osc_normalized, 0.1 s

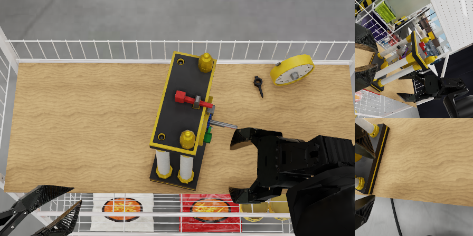R 508 -62 63, 17 50 -85, -98 4 -18, 64. L 423 194 186, 62 -76 -20, -75 -50 -43, 20. Camera 238 30 1025, 35 0 -94, 1 -100 0

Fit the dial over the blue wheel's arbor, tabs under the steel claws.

[0.028, -0.043, 0.006, -0.064, -0.049, 0.069, -0.99, 0.000, 0.000, 0.000, 0.000, 0.000, 0.000, 0.56]
